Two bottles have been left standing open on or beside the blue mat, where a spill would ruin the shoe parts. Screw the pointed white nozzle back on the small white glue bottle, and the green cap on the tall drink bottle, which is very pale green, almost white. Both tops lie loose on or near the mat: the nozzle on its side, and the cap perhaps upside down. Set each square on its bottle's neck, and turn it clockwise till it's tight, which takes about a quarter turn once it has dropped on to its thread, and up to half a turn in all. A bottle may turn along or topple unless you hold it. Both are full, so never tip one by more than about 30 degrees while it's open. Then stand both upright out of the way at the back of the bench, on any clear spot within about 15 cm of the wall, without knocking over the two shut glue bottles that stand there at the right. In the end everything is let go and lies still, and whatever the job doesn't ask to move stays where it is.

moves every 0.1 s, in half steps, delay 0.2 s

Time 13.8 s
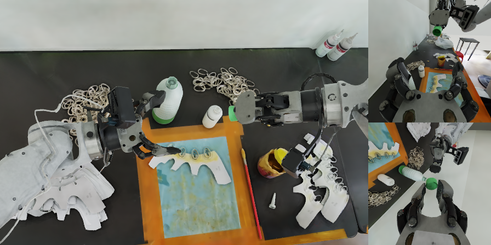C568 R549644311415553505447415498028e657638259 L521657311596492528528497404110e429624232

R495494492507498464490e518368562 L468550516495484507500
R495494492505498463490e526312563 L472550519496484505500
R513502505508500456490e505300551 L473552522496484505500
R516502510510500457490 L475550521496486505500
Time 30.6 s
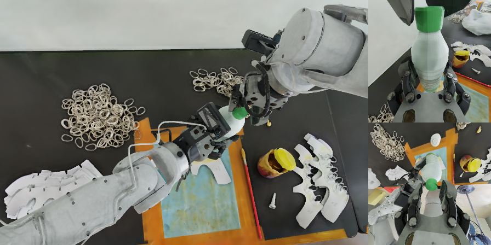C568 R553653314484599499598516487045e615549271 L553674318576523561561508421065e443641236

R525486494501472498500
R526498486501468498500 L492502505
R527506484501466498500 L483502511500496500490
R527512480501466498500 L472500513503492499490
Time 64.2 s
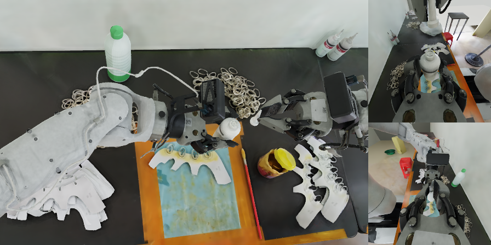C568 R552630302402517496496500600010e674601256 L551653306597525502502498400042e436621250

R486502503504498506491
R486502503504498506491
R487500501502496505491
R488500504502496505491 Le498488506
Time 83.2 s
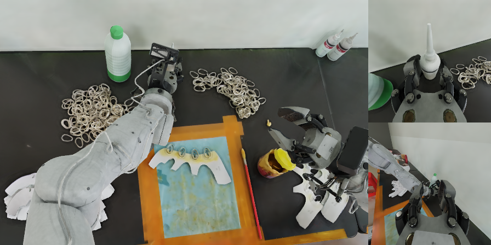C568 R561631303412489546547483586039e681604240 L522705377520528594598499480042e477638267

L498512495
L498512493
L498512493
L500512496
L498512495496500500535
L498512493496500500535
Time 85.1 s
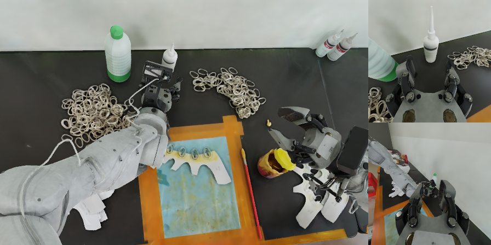C568 R561631303412489546547483586039e681604240 L518704362519530594598499480075e461637261

L493466433e446492461
L488444434
L501422485
L513412535
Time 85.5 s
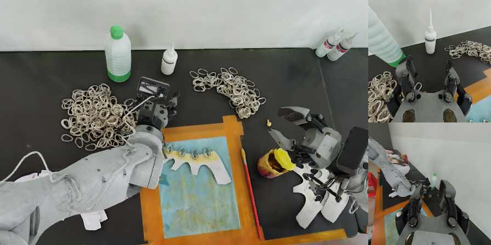C568 R561631303412489546547483586039e681604240 L515699348519530593598499480075e451635256

L510434536
L503472514
L500502500
hold
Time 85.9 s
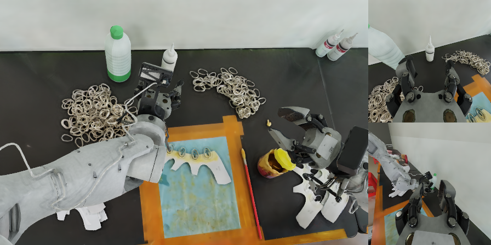C568 R561631303412489546547483586039e681604240 L516686351520530593598499480075e446629256

hold
hold
hold
hold
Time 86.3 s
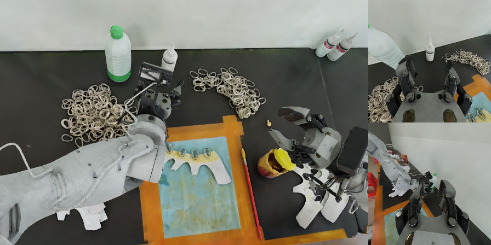C568 R561631303412489546547483586039e681604240 L516686351520530593598499480075e446629256

hold
hold
hold
hold
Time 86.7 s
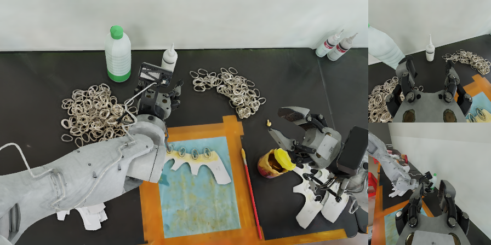C568 R561631303412489546548483586039e681604240 L516686351520530593598499480075e446629256

hold
hold
hold
hold
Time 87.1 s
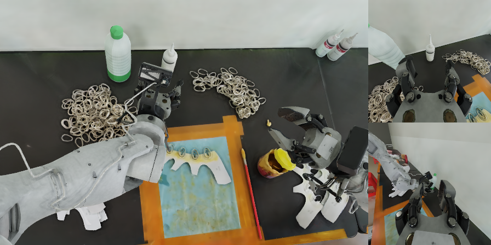C568 R561631304412489546548483586039e681604240 L516686351520530593598499480075e446629256

done
